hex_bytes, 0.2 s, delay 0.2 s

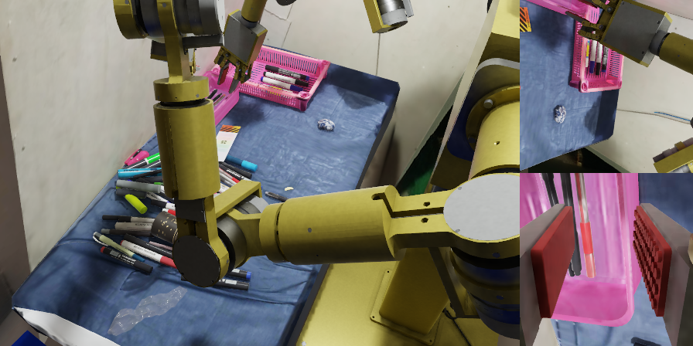R -88 759 1013, -30 95 10, 78 30 -55, 29. L -112 456 730, 6 61 79, 16 -79 59, 82. Camera 865, 0 74 67, 100 0 0

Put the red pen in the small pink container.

7F283A77F7F980A802003800800800800800800004
